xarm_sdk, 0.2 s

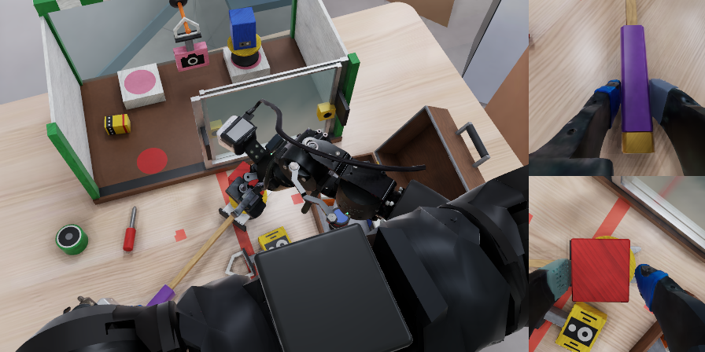R 307 -33 93, 43 28 -86, 55 -84 0, 54. L 171 181 24, 45 -71 -54, -84 -54 0, 20. Camera -51 66 787, 45 -16 -88, -34 -94 0
right.set_servo_cartesian([306.6, -32.7, 93.3, -179.8, -30.8, 33.3])
right.set_gripper_position(492)
left.set_servo_cartesian([170.5, 181.3, 24.1, 179.9, -57.3, -57.3])
left.set_gripper_position(182)

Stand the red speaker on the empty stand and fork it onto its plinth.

right.set_servo_cartesian([300.3, -35.7, 115.4, -179.9, -30.7, 33.4])
right.set_gripper_position(497)
left.set_servo_cartesian([170.4, 181.4, 24.0, 179.8, -57.2, -57.3])
left.set_gripper_position(66)
